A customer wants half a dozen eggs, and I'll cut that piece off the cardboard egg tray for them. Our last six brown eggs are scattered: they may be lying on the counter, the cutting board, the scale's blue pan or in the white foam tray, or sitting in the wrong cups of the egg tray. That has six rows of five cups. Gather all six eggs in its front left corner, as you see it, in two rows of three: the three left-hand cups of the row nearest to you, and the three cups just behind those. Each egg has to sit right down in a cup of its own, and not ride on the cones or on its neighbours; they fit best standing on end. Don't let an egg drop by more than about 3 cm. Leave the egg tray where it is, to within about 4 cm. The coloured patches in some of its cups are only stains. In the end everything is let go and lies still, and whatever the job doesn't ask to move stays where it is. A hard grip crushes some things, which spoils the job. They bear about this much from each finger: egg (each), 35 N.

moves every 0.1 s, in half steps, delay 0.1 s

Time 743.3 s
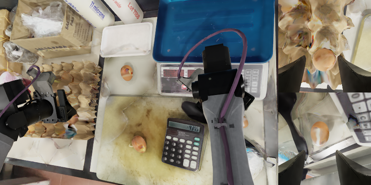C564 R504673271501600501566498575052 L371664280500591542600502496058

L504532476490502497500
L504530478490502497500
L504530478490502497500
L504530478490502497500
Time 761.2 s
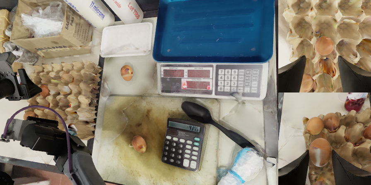C564 R344657265406522524525499597038 L336657302502586550600501495057

R512554497495500492490
R512552495495500492490
R512546495495500492490
R512542497495500490490
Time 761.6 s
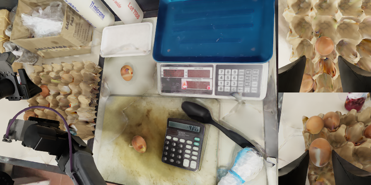C564 R344658265406522524525499597038 L336657302502586550600501495057

R512542495495500490490
R512540495495500492490
R512538497495500492490
R508524499
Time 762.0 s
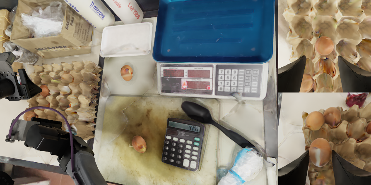C564 R345663264406525524525500597038 L336657302502586550600501495057

R504506502
hold
hold
hold
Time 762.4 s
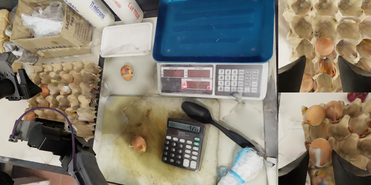C564 R346664264406526524525500597038 L336657302502586550600501495057

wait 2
R498496502
R499496506
R499496506
R497494506
R496494504502500502514
R496494504502500502508
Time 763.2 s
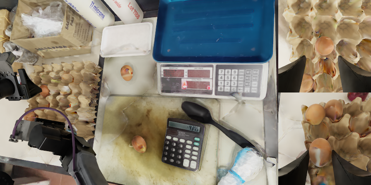C564 R346664264406526523524500597041 L336657302502586550600501495057

R496494504
R497494506
R497496506
R497494506
